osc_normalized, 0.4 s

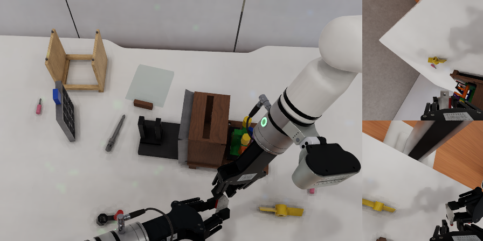R 287 -15 145, -29 42 -86, -30 81 50, 23. L 258 -2 130, 44 -84 -31, 65 54 -54, 30. Camera 94 51 776, 46 2 -89, 4 -100 0

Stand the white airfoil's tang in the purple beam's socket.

[-0.013, 0.020, -0.041, 0.000, 0.000, 0.000, 0.25, 0.000, 0.000, 0.000, 0.000, 0.000, 0.000, 0.42]
